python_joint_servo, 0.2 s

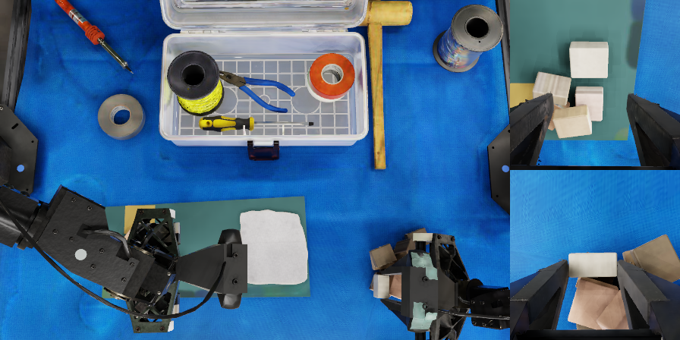R joints 49 -3 50 -55 33 97, -180 -187 52, 4 57 -82, 100 -6 1, 33. L joints -26 9 19 0 63 -28, -159 139 82, 0 2 -100, -100 -3 0, 47. Camera -159 6 785, 20 1 -98, 1 -100 -1
right.servo_j([0.863, -0.045, 0.874, -0.954, 0.573, 1.689])
right.gripper.move(0.033)
left.servo_j([-0.449, 0.151, 0.338, -0.008, 1.100, -0.482])
left.gripper.move(0.047)

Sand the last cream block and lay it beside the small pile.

right.servo_j([0.861, -0.056, 0.860, -0.926, 0.585, 1.653])
right.gripper.move(0.000)
left.servo_j([-0.443, 0.130, 0.360, -0.009, 1.062, -0.447])
